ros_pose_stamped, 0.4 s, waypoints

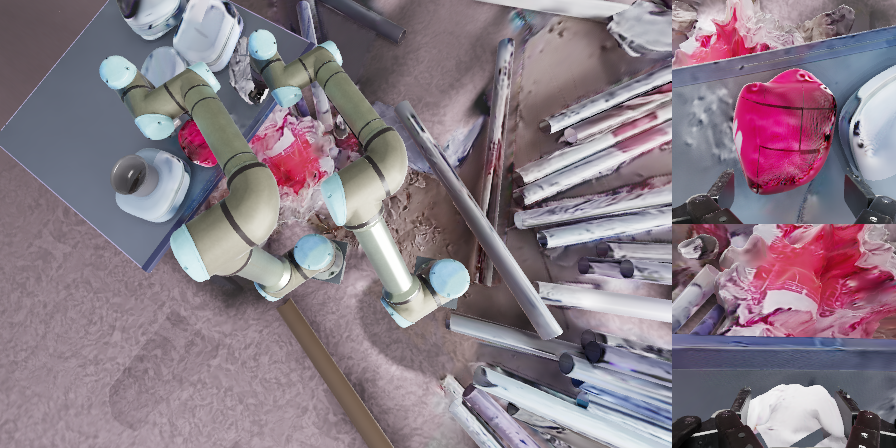R 528 518 675, 12 35 -93, -94 35 1, 70. L 314 723 767, 10 14 -98, -82 58 0, 87. Camera -109 6 1667, 20 15 -97, 20 -97 -11
right_pose: {position: {x: 0.5284, y: 0.5181, z: 0.6750}, orientation: {x: -0.561, y: 0.806, z: 0.111, w: 0.155}}
right_gripper: {position: 0.0696}
left_pose: {position: {x: 0.3138, y: 0.7226, z: 0.7668}, orientation: {x: -0.458, y: 0.885, z: 0.040, w: 0.077}}
left_gripper: {position: 0.0875}

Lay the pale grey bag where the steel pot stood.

right_pose: {position: {x: 0.5277, y: 0.5181, z: 0.6375}, orientation: {x: -0.560, y: 0.806, z: 0.111, w: 0.155}}
right_gripper: {position: 0.0295}
left_pose: {position: {x: 0.3140, y: 0.7226, z: 0.7666}, orientation: {x: -0.458, y: 0.885, z: 0.040, w: 0.077}}
left_gripper: {position: 0.0876}
